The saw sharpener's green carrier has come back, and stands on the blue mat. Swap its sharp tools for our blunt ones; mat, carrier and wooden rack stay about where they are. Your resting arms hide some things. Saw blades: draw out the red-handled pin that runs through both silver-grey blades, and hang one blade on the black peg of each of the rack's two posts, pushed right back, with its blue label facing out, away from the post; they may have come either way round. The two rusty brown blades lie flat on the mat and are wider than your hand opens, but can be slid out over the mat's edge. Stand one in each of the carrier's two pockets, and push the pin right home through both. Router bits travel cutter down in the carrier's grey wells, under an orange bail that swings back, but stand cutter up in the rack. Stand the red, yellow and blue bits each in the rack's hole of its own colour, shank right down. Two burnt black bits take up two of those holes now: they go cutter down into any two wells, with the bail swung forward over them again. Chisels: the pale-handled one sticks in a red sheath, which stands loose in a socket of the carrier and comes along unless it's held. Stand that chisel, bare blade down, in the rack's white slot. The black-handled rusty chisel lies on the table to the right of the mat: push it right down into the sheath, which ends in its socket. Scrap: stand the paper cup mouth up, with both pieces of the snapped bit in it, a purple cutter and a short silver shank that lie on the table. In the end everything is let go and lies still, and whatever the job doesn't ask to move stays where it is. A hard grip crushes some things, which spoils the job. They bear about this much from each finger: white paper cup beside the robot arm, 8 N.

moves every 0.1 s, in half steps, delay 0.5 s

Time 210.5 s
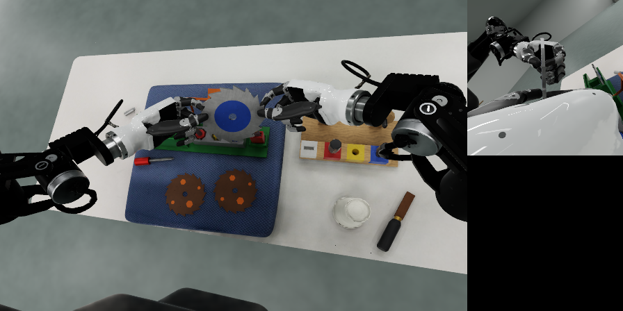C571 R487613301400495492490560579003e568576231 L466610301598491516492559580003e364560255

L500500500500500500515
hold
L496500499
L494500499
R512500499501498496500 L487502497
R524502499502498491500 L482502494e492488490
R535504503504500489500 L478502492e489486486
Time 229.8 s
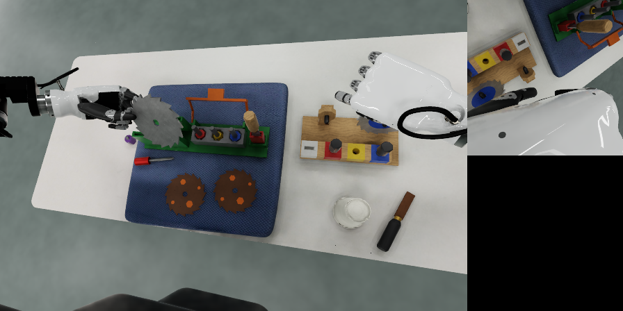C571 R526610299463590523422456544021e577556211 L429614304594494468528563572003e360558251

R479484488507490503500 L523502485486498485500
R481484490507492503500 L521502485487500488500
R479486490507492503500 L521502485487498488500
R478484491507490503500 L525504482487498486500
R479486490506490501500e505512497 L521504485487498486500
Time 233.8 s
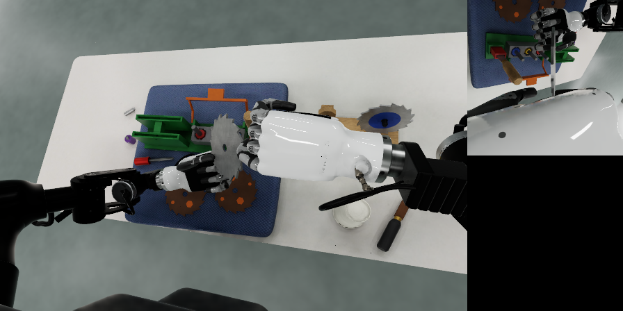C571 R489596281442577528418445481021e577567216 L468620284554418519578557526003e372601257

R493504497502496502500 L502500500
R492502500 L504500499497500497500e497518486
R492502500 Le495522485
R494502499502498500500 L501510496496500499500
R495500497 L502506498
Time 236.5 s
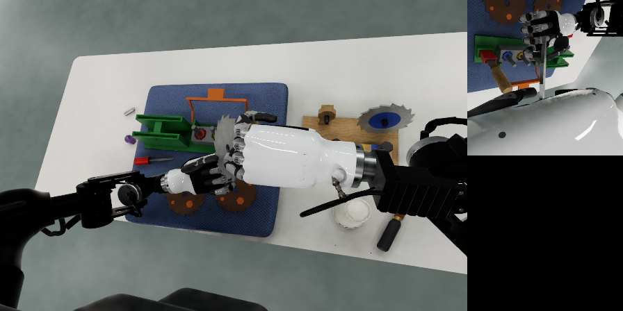C571 R482601280440575527420445476021e576575219 L469621284551417523580555524003e372607253

hold
hold
hold
hold
hold
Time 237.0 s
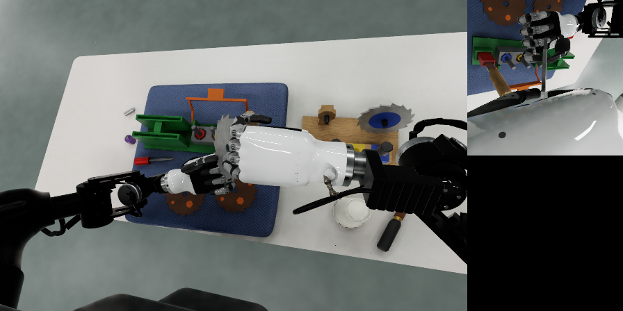C571 R481604280440575527420444476005e575578220 L469621284551417523580555524003e372607253

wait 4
L500500500500498500526
L500502500500498500526
L500502498500500500515
hold
L498500498
L495504497e493514487
R505500503492510500500 L493512497e492518481
R509498504484520499500 L489524494
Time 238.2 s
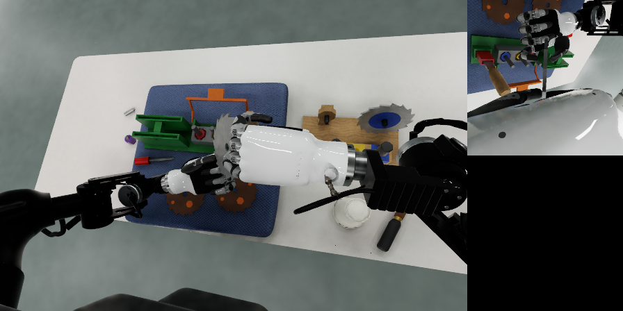C571 R481603281439574527421444476003e575578220 L469622284551417523579556525020e372607253

R513498503482524500500 L487522495
R513498503482524500500 L489518496
R515498505482524500500 L489518496
R515498505484522499500 L490518494
R516498507484522499500 L486518491497500505500e483512479
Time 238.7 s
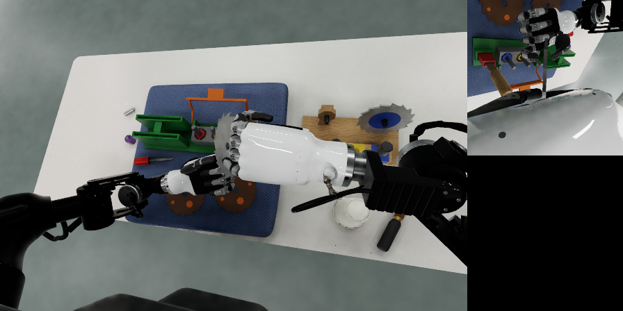C571 R481603281440576527420443482003e575577219 L468623283551417523580555525021e371609251

R516498507484524499500 L481516488495498507500e472504475
R516498509483524497500 L474520485494498510500
R516498509483522497500 L475516489494498510500
R519496510485522499500 L475512489496496511500
R519498510485522499500 L475512487496496511500
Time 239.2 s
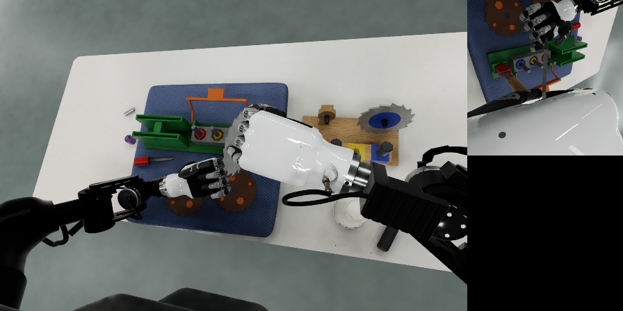C571 R485603283446580526419442510003e578574214 L466627282551417523579556525021e370611249

R519500510485522499500 L475512489496498509500
R517500511486520501500 L475514489496498509500
R517500511488518501500 L477512487496498511500e472490475
R517502511487518499500 L477512487494498511500e470488474
R517502511487518499500 L474516485494496510500
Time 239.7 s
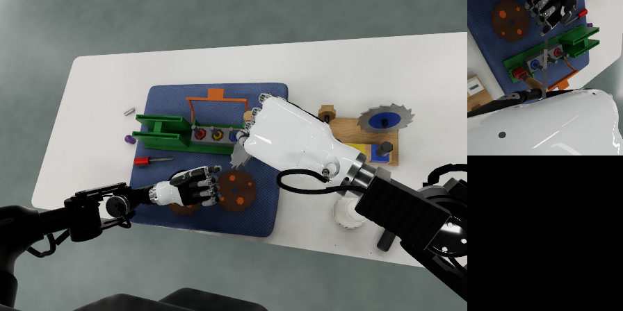C571 R489604285452585523424447537003e578571212 L460631279557423527574563523021e363609245

R517500511487518499500 L474514485496496509500
R515502511488516501500 L474512485494498511500
R513502512490516500500 L475510487494498511500
R517504513490516500500 L477510487496498509500
R515504513490514500500 L476510485496498509500
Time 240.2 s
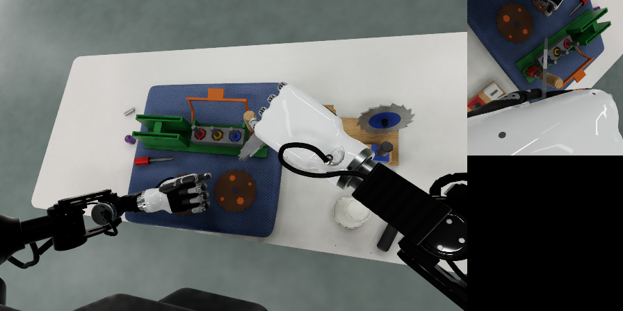C571 R494605288456588519433454558003e578569212 L455633276563429531568570522021e357606240

R515504513490514500500 L476510485496496511500
R515504513492514500500 L476510485496496511500
R515504513492514500500 L476510485496498509500
R515504513490514500500 L476510485496498509500
R515504513492514500500 L476510485496498511500
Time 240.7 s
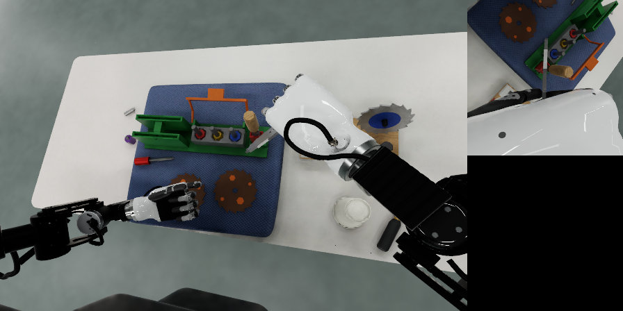C571 R498607290459590515443462572003e578568213 L449636272568436535561576520021e352601237

R515504513492512500500 L476508485496498511500
R515506513492512500500 L478508484496498511500
R516506515492512500500 L478510482494498510500
R515508513492512500500 L478510482494496510500
R515508513492512500500 L478510482496496511500
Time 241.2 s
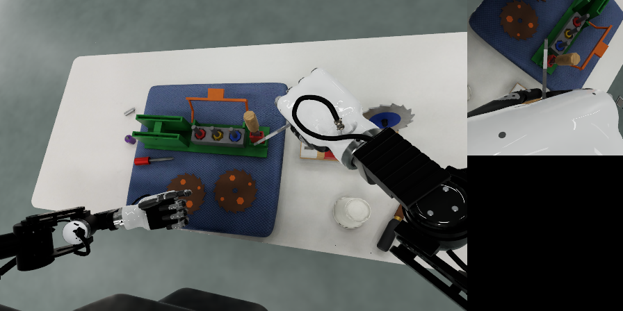C571 R502609293460591511453469583003e577568215 L443639268573443538554582519021e347596233

R515508511492512500500 L478508482496498511500
R515510511492512500500 L478508484496498509500
R515510513492510500500 L478508482496498509500
R515510513492510500500 L477510480494498511500
R515512513492512500500 L478510482496496511500
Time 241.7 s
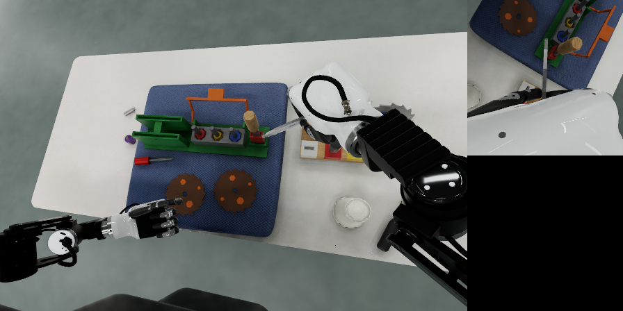C571 R506611296461592508463477590003e576569218 L438641264577452542546587516021e344590230

R513512512494510499500 L480508482496498509500
R513510512494510499500 L480510482496498509500
R515512511492510500500 L480510482496498511500
R515512511492510500500 L480510482494496511500
R514512509494510499500 L480510482496496509500
